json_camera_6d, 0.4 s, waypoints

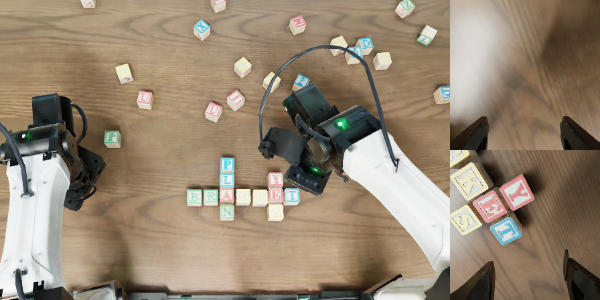R 150 44 816, -7 28 96, 45 -85 28, 48. L -268 68 793, -10 30 95, 44 -84 31, 50. Camera 900, 3 -32 -95
{"right": {"position": [0.150, 0.044, 0.816], "rotation": [-0.892, -0.448, 0.063, 0.447, -0.849, 0.282], "gripper": 0.048}, "left": {"position": [-0.268, 0.068, 0.793], "rotation": [-0.893, -0.448, 0.042, 0.438, -0.844, 0.310], "gripper": 0.050}}

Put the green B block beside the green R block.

{"right": {"position": [0.183, 0.060, 0.810], "rotation": [-0.866, -0.496, 0.062, 0.491, -0.823, 0.286], "gripper": 0.049}, "left": {"position": [-0.268, 0.068, 0.793], "rotation": [-0.893, -0.448, 0.042, 0.438, -0.844, 0.310], "gripper": 0.051}}
